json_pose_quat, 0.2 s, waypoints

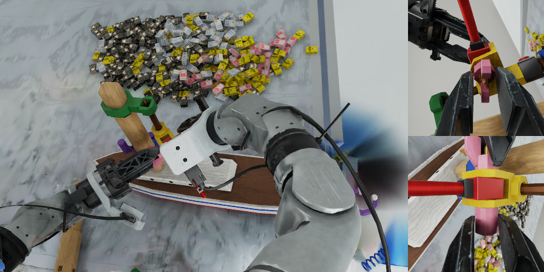R 363 5 167, 28 71 -65, 55 44 71, 19. L 330 52 165, 62 -79 0, 35 28 -90, 17. Camera 0 -198 717, 53 25 -81, 14 -97 -21
{"right": {"position": [0.363, 0.005, 0.167], "rotation": [0.004, 0.323, 0.849, 0.417], "gripper": 0.019}, "left": {"position": [0.330, 0.052, 0.165], "rotation": [0.376, -0.071, 0.704, -0.597], "gripper": 0.017}}

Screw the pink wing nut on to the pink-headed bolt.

{"right": {"position": [0.363, 0.004, 0.166], "rotation": [0.003, 0.322, 0.849, 0.418], "gripper": 0.037}, "left": {"rotation": [0.376, -0.072, 0.704, -0.598], "gripper": 0.030}}
